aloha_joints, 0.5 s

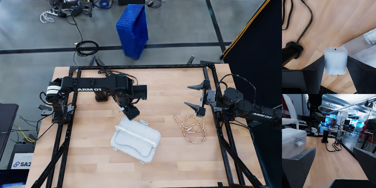R joints -15 1 1 0 -1 -10, 68 -227 194, 27 96 -3, 95 -27 17, 80. L joints 3 111 104 -84 0 -33, 19 100 168, 1 3 -100, -81 -59 -3, 39. Camera -261 16 923, 42 0 -91, -2 -100 0
[0.060, 1.935, 1.817, -1.467, -0.005, -0.569, 0.49, -0.261, 0.022, 0.012, -0.004, -0.014, -0.177, 1.00]

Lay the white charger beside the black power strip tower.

[0.207, 1.679, 1.175, -1.115, -0.057, 0.450, 0.00, -0.261, 0.022, 0.012, -0.004, -0.014, -0.177, 1.00]
